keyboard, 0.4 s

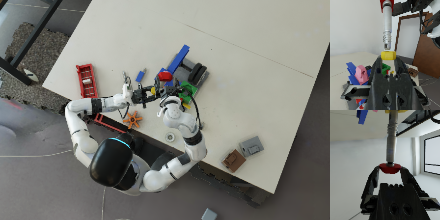R 2 1004 356, -14 35 93, -97 -23 -6, 54. L -24 1131 342, 93 -34 15, 11 -11 -99, 29. Camera 1398, 0 97 23, 100 0 0

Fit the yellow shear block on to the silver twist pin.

R> a2 f11 s1 x40 L> x29
